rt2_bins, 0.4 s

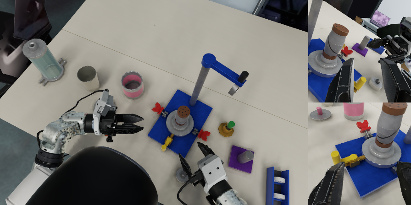R 248 -57 93, 46 83 -31, 88 -47 4, 55. L 230 93 135, 51 -86 0, -75 -45 50, 29. Camera 92 -37 697, 34 21 -92, 52 -85 0

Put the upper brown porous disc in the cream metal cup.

0 169 151 157 141 120 129 85 128 128 128 128 128 128 169
